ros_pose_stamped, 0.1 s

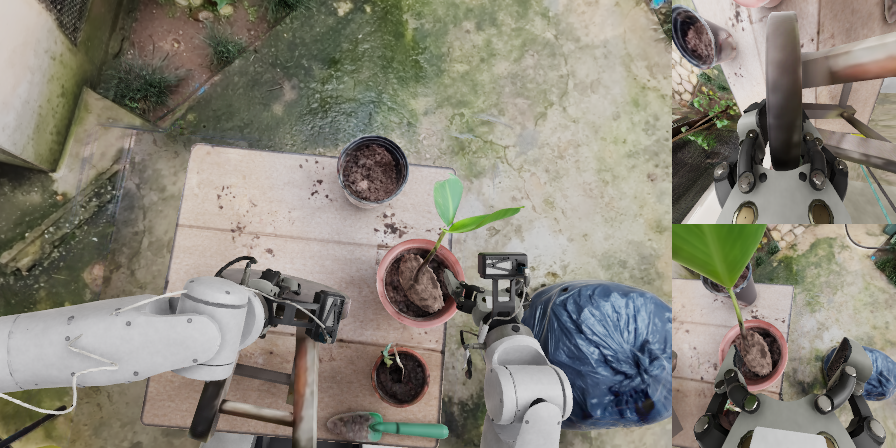R 451 -234 209, 78 13 -61, 16 -99 -1, 121. L 348 99 265, 24 -24 -94, -96 8 -26, 32. Camera 293 39 1117, 22 -1 -98, 13 -99 4
right_pose: {position: {x: 0.4514, y: -0.2335, z: 0.2090}, orientation: {x: -0.893, y: -0.069, z: -0.443, w: 0.041}}
right_gripper: {position: 0.1206}
left_pose: {position: {x: 0.3484, y: 0.0992, z: 0.2653}, orientation: {x: -0.655, y: 0.736, z: -0.171, w: 0.008}}
left_gripper: {position: 0.0323}

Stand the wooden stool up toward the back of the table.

left_pose: {position: {x: 0.3565, y: 0.0959, z: 0.2719}, orientation: {x: -0.642, y: 0.744, z: -0.184, w: 0.019}}
left_gripper: {position: 0.0000}
